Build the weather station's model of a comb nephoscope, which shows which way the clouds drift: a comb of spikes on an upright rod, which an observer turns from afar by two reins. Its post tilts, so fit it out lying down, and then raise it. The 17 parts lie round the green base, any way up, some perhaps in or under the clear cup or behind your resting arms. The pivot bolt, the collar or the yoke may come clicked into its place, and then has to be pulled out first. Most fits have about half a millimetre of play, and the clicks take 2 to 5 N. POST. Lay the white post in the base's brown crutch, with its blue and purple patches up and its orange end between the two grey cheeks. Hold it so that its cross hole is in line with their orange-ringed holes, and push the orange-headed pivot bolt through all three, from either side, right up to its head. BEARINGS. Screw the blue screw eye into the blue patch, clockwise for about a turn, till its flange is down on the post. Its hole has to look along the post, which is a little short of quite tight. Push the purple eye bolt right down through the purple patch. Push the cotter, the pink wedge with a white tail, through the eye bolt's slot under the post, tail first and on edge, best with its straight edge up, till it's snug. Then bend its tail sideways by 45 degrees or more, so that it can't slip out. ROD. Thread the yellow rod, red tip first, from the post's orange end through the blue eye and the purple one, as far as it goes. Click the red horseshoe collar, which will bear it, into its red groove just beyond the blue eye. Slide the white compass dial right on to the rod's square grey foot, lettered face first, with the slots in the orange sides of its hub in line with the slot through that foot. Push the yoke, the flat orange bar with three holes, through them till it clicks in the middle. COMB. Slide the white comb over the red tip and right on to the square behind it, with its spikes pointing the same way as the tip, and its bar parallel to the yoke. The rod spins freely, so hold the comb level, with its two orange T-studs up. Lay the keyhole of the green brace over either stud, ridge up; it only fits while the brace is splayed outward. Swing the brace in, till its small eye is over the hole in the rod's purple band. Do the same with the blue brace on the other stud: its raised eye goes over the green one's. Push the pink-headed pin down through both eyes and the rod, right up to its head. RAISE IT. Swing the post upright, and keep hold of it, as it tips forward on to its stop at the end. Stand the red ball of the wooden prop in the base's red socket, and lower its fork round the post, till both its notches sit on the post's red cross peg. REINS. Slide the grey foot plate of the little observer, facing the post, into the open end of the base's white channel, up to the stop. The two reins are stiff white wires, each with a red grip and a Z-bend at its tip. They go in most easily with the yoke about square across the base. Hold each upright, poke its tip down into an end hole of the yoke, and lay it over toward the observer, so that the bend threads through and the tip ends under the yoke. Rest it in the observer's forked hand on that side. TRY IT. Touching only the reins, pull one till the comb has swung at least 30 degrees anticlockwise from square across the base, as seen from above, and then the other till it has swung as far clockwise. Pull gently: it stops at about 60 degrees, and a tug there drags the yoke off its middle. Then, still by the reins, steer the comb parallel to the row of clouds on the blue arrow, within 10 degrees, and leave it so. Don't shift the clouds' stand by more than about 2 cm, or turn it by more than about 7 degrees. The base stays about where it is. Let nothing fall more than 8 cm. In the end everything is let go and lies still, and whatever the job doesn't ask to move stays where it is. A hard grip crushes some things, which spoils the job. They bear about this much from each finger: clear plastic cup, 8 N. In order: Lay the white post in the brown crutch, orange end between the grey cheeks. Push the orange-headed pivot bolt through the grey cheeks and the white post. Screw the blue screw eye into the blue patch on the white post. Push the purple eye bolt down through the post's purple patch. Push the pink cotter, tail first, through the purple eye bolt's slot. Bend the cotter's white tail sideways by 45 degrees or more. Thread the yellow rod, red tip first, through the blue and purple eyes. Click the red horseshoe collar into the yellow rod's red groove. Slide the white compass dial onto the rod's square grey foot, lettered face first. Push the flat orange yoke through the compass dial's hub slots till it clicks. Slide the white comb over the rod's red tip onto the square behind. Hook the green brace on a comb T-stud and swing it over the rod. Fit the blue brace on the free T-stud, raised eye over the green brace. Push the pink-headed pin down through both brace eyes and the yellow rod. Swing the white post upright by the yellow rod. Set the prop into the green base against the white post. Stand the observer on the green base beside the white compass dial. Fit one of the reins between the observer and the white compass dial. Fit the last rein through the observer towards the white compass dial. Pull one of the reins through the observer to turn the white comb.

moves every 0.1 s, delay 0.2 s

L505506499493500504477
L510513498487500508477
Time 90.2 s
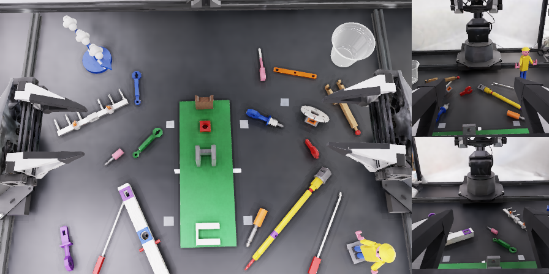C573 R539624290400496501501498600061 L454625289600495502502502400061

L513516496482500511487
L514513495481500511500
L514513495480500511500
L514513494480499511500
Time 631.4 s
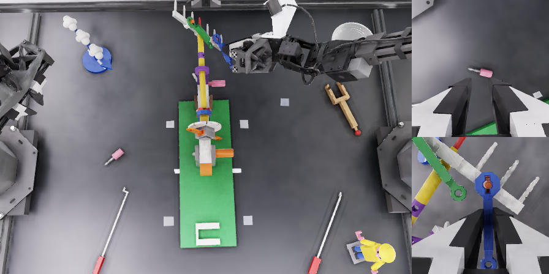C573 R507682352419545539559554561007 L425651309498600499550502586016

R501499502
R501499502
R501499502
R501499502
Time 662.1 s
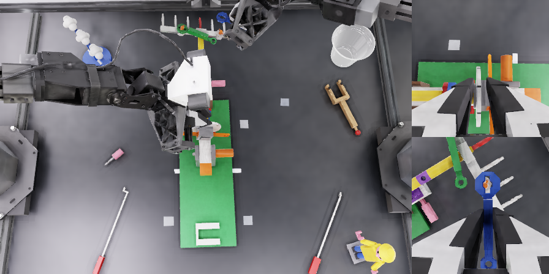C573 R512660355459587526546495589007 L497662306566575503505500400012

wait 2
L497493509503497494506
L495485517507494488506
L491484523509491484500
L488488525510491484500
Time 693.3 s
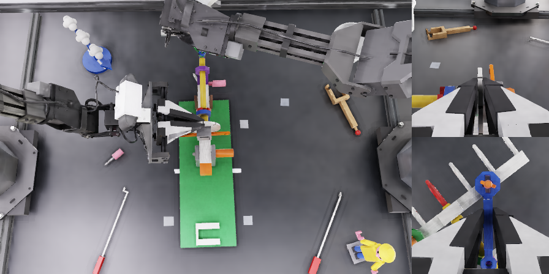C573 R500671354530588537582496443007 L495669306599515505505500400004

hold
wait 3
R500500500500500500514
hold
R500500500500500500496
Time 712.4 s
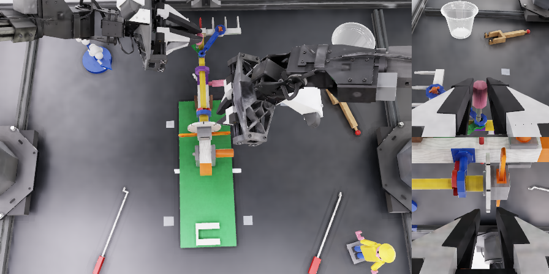C573 R501660308451587498505501400014 L494657346597525504505498400012

L503502498
L502500499
L502500499
L502500499
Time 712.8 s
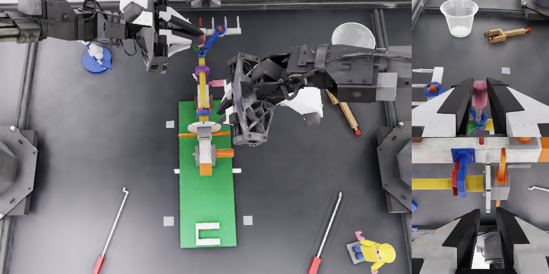C573 R501660308451587498505501400014 L495658346597525504505498400012

L503500498
L503500498
hold
hold
hold
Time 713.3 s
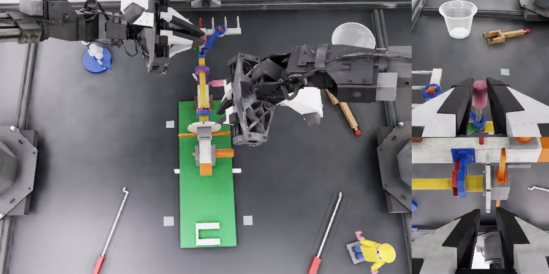C573 R501660308451587498505501400014 L495658346597524503504498400012

hold
R496506500
R493510499
R492512499
R493512498
R494512499
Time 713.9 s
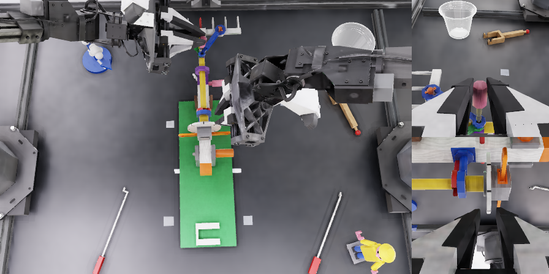C573 R500661307450587499505501400014 L496658346597524503504498400012

R495510500
R495509500
R495510499
R495509499
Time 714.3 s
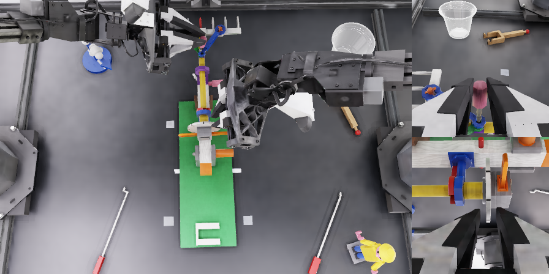C573 R499664307450587499505501400014 L496658346597524503504498400012

R495508500
R495507500
R496505500
R497503499
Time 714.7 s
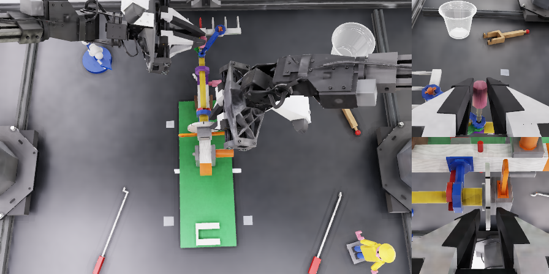C573 R498666307451587499505501400014 L496658346597524503504498400012

R497502499
R497502499
R498502500500500500485
R498501500500500500485
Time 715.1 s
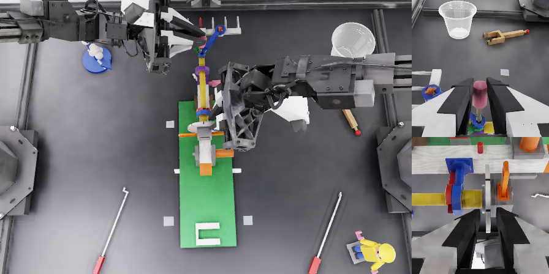C573 R498667307451587499505501400014 L496658346597524503504498400012

R498501500
R498500500
hold
hold
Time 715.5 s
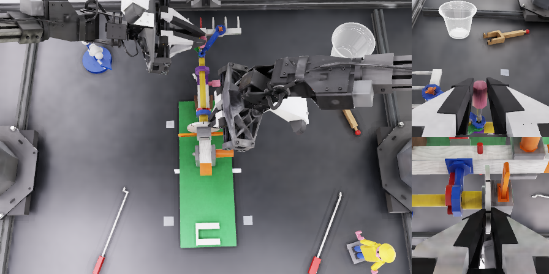C573 R497667307451587499505501400003 L496658346597524503504498400012

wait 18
L499502500501502500490
L499503501501503499490
L498505502
L498505504
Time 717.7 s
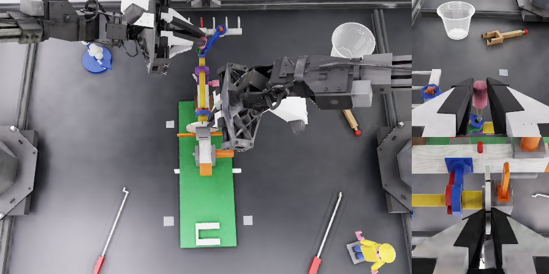C573 R497667307450587499505501400003 L496658345597523502502498400012

L498506504
L498507504
L498507504
L498508504
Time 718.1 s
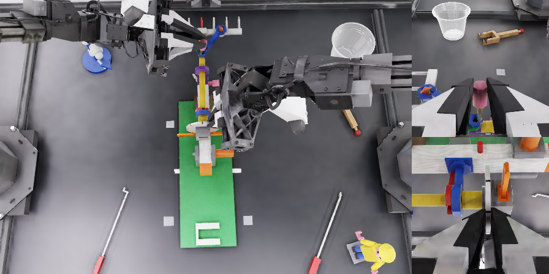C573 R497667307450587499505501400003 L496659345597522500500499400012

L498508504
L497510504
L497511504
L497512504
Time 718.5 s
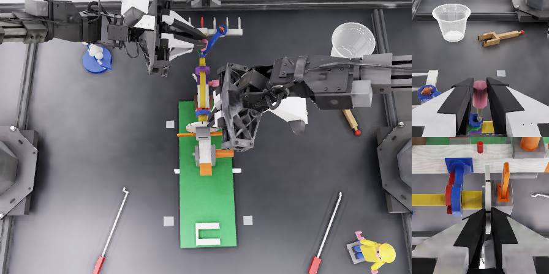C573 R497667307450587499505501400003 L496660345598521500500499400012

L496512504499498503490
L496512504499498503490
L496512503500499503490
L496512503500499503490
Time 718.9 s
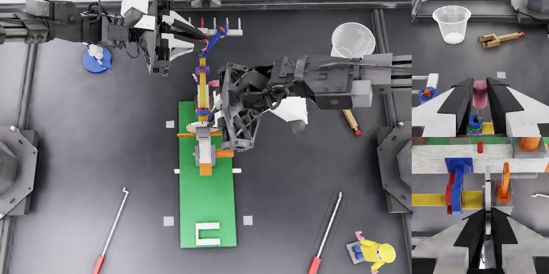C573 R497667307450587499505501400003 L496660345598520500500499400012

L496512503500499503490
L496511503499499503490
L496511503499499503490
L496511503499499503490
